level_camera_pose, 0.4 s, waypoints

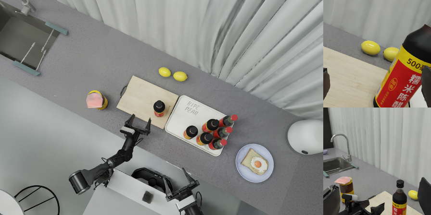R 53 977 -70, -45 -1 89, 89 2 45, 79. L -110 1264 210, 36 15 92, 90 -29 -31, 98. Camera 1418, 0 98 21, 100 0 0
R513744232455499589589502545079 L472816302536515592590471469098

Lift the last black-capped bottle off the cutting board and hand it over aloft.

R510750235453506588588507547080 L482819301538521590593488464099
